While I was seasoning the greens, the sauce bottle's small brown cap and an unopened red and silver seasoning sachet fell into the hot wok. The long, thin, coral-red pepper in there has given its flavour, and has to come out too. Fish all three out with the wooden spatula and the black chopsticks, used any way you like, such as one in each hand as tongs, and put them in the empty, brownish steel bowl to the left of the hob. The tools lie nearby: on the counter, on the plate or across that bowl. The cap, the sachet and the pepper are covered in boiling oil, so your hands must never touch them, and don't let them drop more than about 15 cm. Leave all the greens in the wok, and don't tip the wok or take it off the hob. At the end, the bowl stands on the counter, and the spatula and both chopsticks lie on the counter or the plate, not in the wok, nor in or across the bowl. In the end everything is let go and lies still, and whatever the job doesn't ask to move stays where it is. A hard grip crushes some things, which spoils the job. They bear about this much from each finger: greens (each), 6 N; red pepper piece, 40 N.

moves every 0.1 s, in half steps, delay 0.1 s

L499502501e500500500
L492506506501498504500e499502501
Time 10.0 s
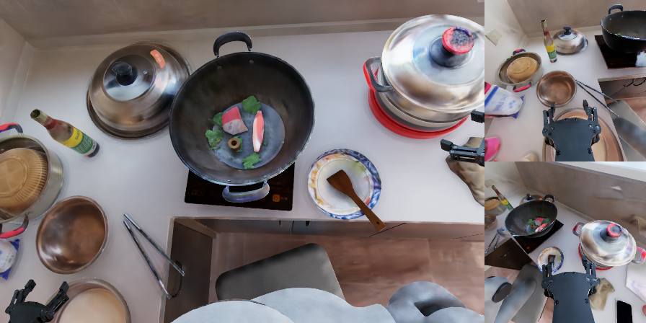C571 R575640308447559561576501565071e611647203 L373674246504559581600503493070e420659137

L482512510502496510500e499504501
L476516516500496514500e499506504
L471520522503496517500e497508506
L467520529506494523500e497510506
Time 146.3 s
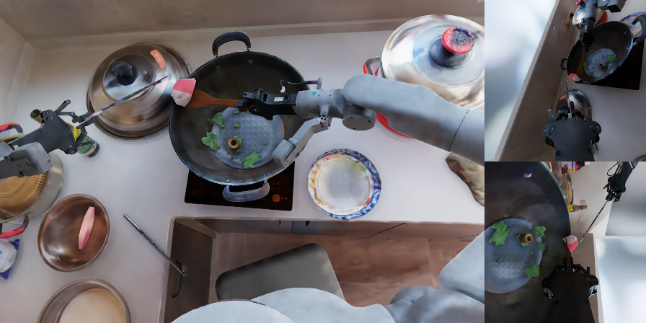C571 R476667341408532522470405512007e599620282 L407638325560544567527568431006e371621203

R499496499 L493528504
R497496497501502501495 L503526500
R497496500 L513526496
L518518490
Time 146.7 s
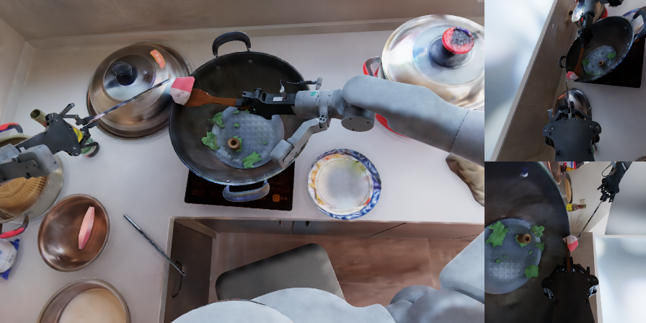C571 R475666341408531523471405512007e599620282 L408643325560544567527567431006e371622203

R500500500 L518506490
R501498499 L520500488
L520496488
L513496493
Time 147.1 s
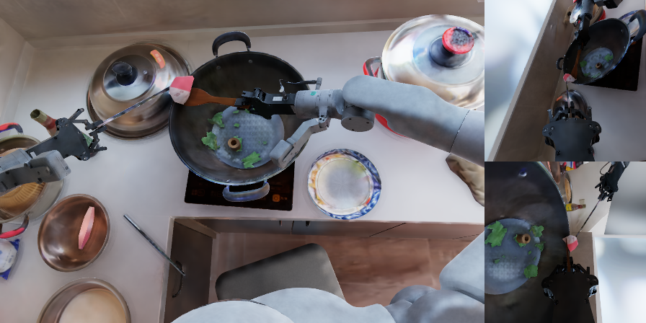C571 R475666341408531524471405512007e599620282 L412643323560545566527567431006e371622201

R501498499 L510494496
R501496499 L511494494
R499496499 L513492493
R499498499 L511492494
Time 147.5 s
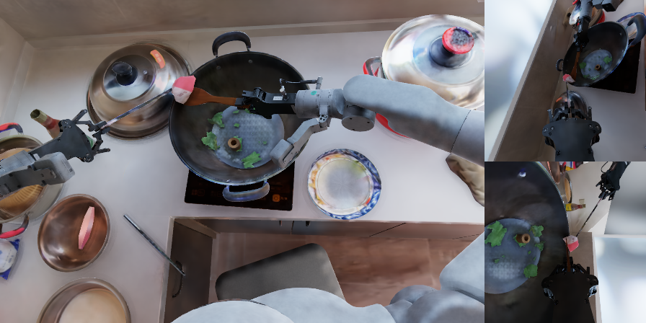C571 R475665341408531524471405512007e599620282 L414642322560545566527567431006e371622200

R501498499 L510492496
R501498499 L510492496
R500496500 L510492496
L507494496
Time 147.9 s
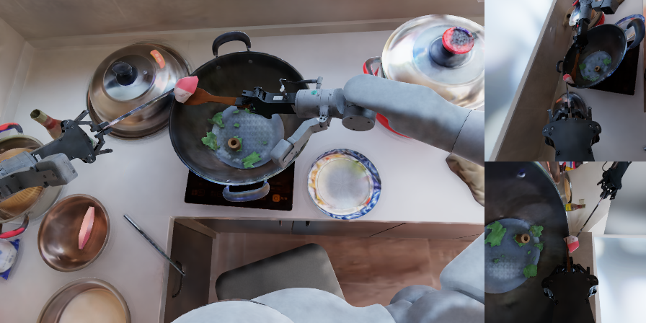C571 R475665341408532524471405512007e599620281 L416641321560545567527567431006e371622199

L507496496
L507496496
L508496497
L506496497
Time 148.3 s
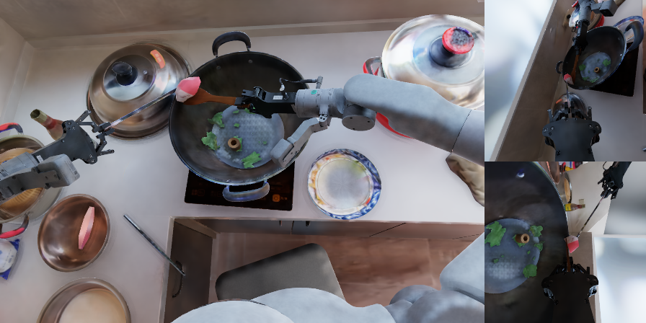C571 R475665341408532524471405512007e599620281 L417640321560545567527567431006e371622199

L506496497
R500498500 L506496497
R500498500 L506496497
L503498497
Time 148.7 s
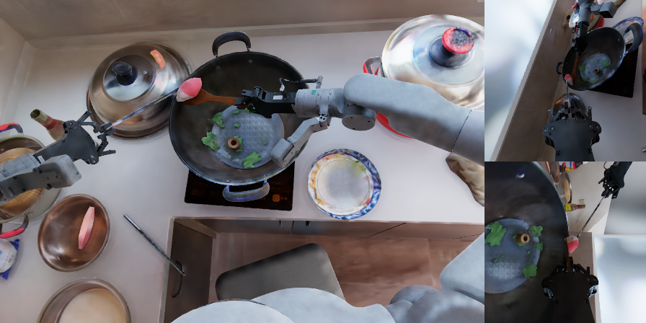C571 R475665341408532524471405512007e599620281 L418640320560545566526567431006e371622198

R501500499 L504498499
L504498499
L506498497
L506498497
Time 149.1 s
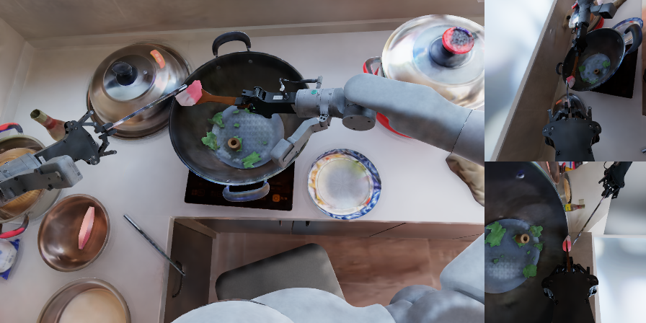C571 R475664341408531523471405512007e600620281 L419640320560545566527567431006e371622198

L506498497
L506496497
L506496497
L504498499
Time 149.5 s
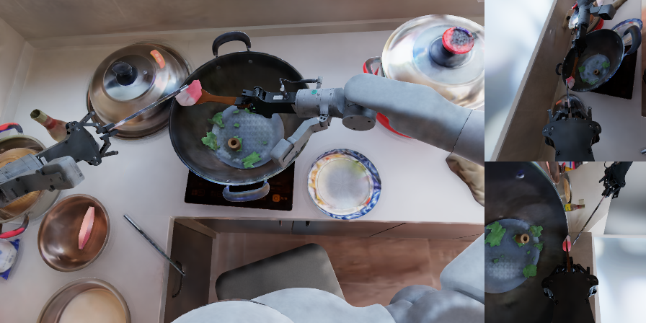C571 R475664341408531524471405512007e600620281 L420639319560545566527567431006e371622198

hold
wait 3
L499504496
L496510493
L494510494
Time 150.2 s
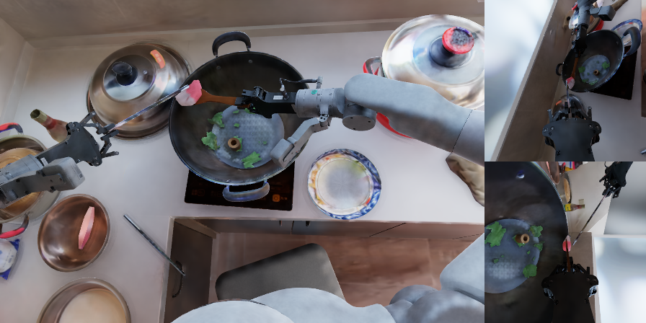C571 R475664341408531524471405512007e600620281 L419640319560545567527567431006e371622197

L496512496
L496510496
L494512494
L497508497
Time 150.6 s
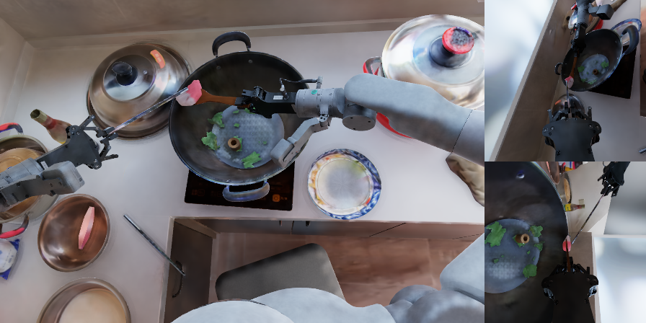C571 R475664341408531524471405512007e600620281 L419641318560545567527567431006e371623196

L500510497
L503510497
L501512499
L501510499
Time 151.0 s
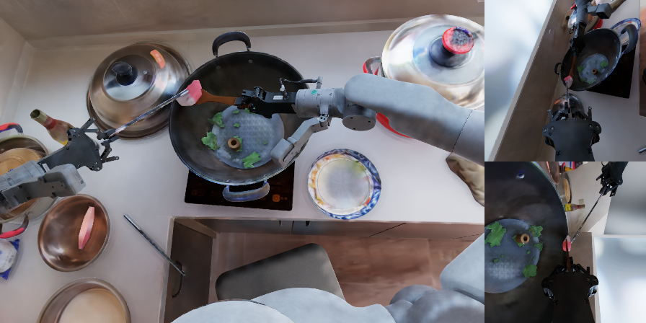C571 R475664341408532524471405512007e600620281 L419642317560545567527567431006e371623195

L501510499
L503512497
L503512497
L503512497
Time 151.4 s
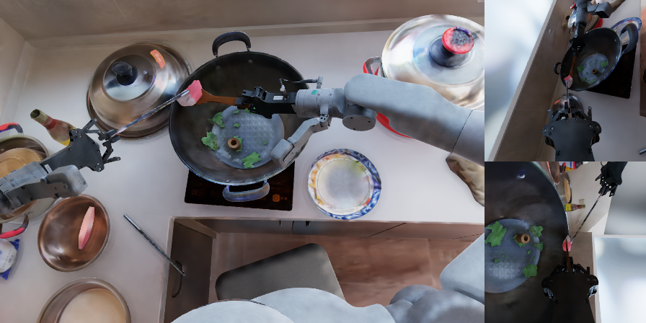C571 R476665341408532524470405512007e600620281 L419643317560544567527567431006e371623195

L503512497
L503514497
L504514499
L504516499
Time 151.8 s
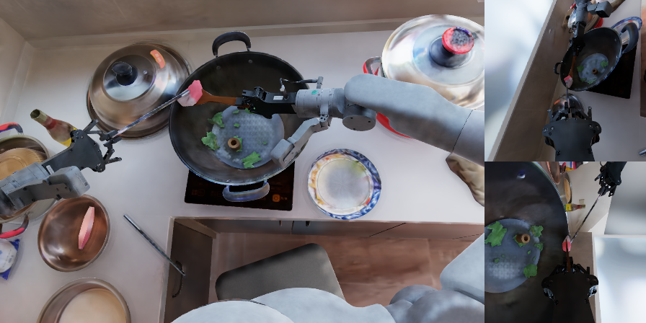C571 R476665341408532523470405512007e600620281 L419644317560544567527568432006e371623195

L504516496
L504516496
L504514496
L504514496
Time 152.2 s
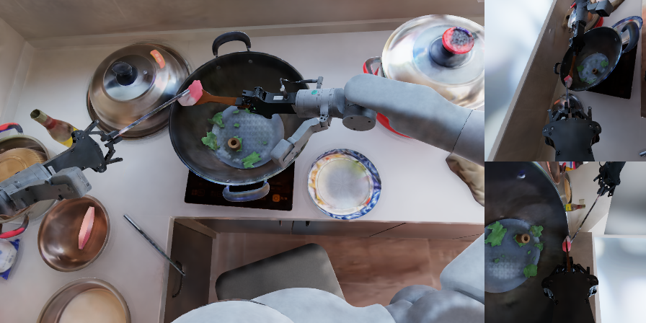C571 R476665341408532523470405512007e600620281 L419645317559544568527568432006e371623195

L504512496
L503512497
L503510497
L503508497
L501506499
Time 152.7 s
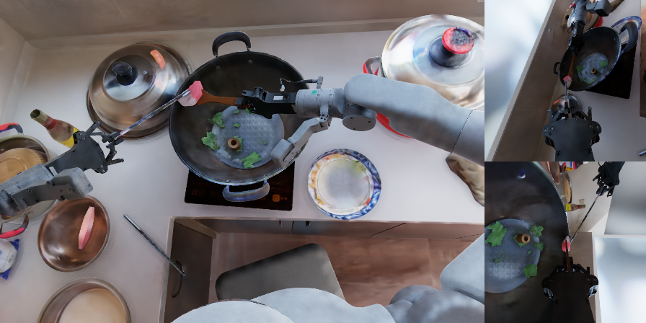C571 R476665341408532523470405512007e600620281 L420645317560544567527568431006e371624195

hold
hold
hold
hold
R494492494503502506495 L490498496507504498494
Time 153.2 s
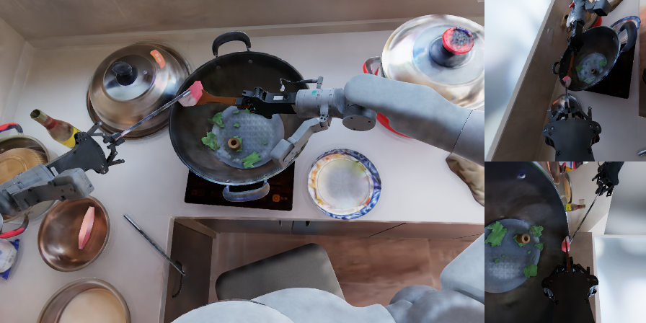C571 R476665341408532523470405512007e600620281 L420646317560545567527567431006e371624194

R488484489506504508495 L477496492513508496494
R487482482506504506495 L467496491515508493494
R491486486504504504495 L476496496510504493494
R491486486504502504495 L477496495508504494494
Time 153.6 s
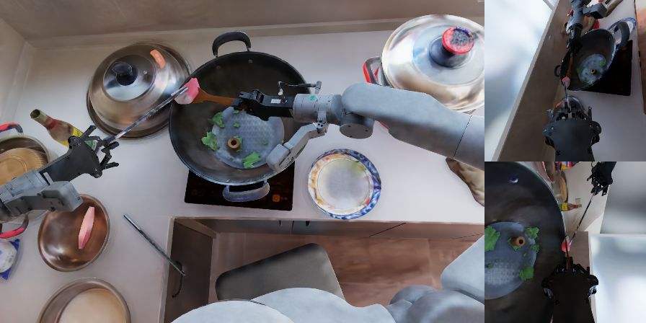C571 R474662339408527527474404510007e600620280 L417646315565538566524572435007e371625193

R490486485504502504495 L472494492511506497494
R491488486 L474496492508504497494
R488490486 L474496492506502497494
R486492483503502500495 L471496489506504497494
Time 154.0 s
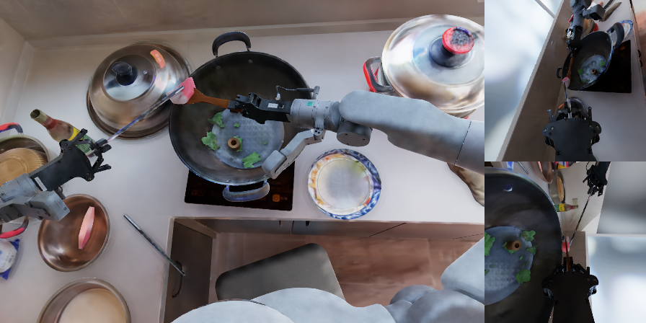C571 R472659336407524529477403508007e601620280 L412645313569532565523575438007e371626192

R483492483 L467498488506504497494
R488496489 L477498495
R488496489 L477500492503500497494
R486498486500498497495 L473500488503502497494
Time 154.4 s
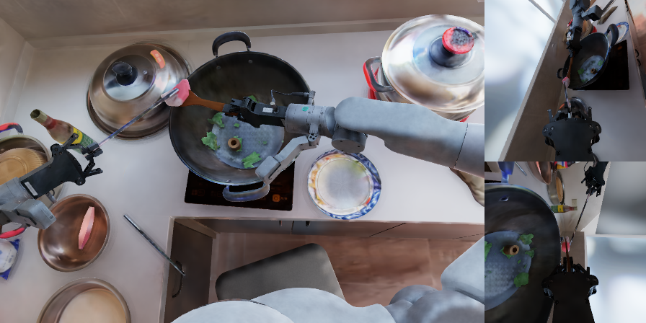C571 R469658333408524530477403507007e600620280 L408645311572529563523576439007e371626192

R483498483 L470500488
R481498485500498497495 L471500489503502500494
R481498482 L470502485
R483498483500496497495 L471502486503500497494
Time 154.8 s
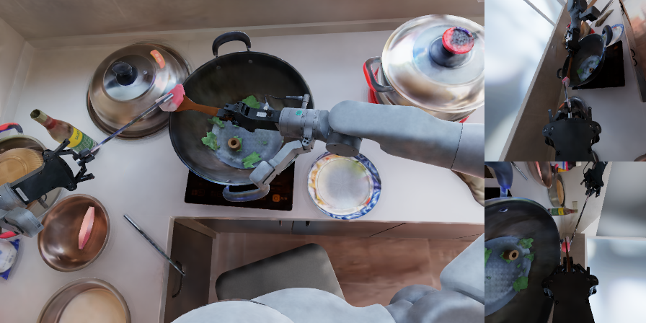C571 R466658330408525529476403507007e599619282 L404646308573528562521577440007e371626191

R483498483 L470502485
R480498483 L470500485501500499494
R480500483500498497495 L471500484
R481500485 L471502484503500497494
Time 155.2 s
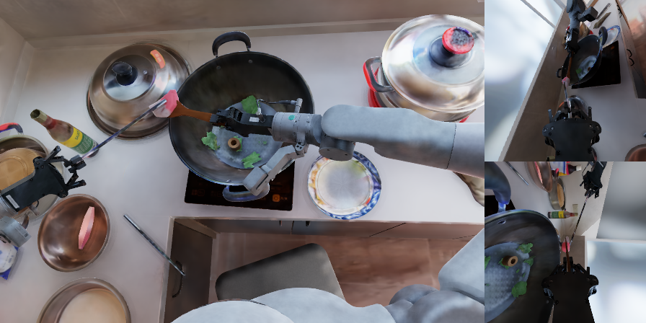C571 R462658327407527527474404507007e597618283 L399647305574527561521577440007e371627190

R481498485500498497495 L471502484
R483500483 L473502485
R481498485500498497495 L474500484501498499494
R480498483 L473502482
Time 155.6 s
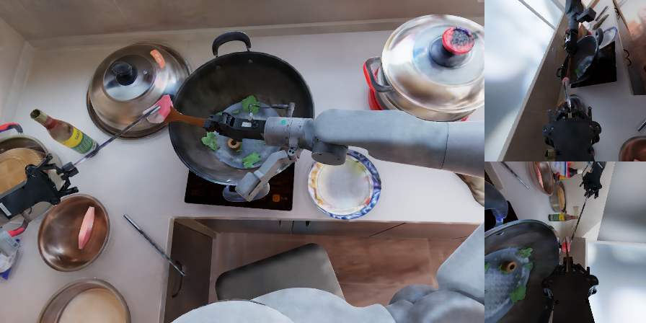C571 R459657324408528526473404507007e595618285 L395648302575525561522577440007e371627189

R481498485 L474500484503498497494
R481500485499498499495 L473502482
R480500483 L473502479503498497494
R481500485 L476502482
